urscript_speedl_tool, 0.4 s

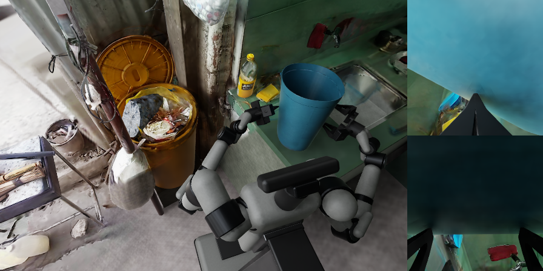R 496 778 620, -69 6 72, 16 -96 24, 89. L 296 785 664, 92 3 39, 30 57 -76, 0. Base. Camera 991, -1 83 55, 100 1 0

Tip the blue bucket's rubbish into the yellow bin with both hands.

speedl(in_tool([-0.045, -0.074, -0.112, -0.30, -0.13, -0.41]), a=5) # right
rq_move(5) # right
speedl(in_tool([-0.018, 0.099, 0.088, -0.18, 0.10, 0.01]), a=5) # left
rq_move(255) # left
set_base([0.000, 0.000, -0.002])
